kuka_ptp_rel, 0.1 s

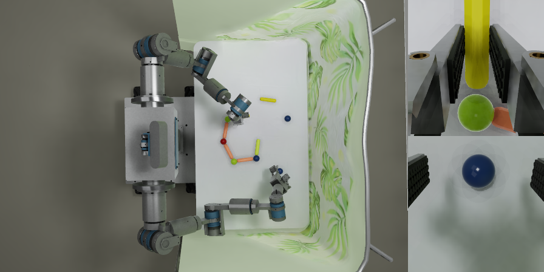R joints 145 -94 -92 -61 10 98 -29, 602 -170 69, 28 21 -94, 59 -80 0, 74. L joints 43 93 126 89 -18 -119 131, 403 121 41, 22 3 -98, 15 -99 0, 18. Camera 163 26 1991, 2 0 -100, 100 -2 2

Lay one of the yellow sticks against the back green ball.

R: GRIP(74.9)
L: PTP_REL {A1 0.23, A2 -0.09, A3 0.10, A4 -0.03, A5 0.05, A6 0.27, A7 -0.02}
L: GRIP(10.7)
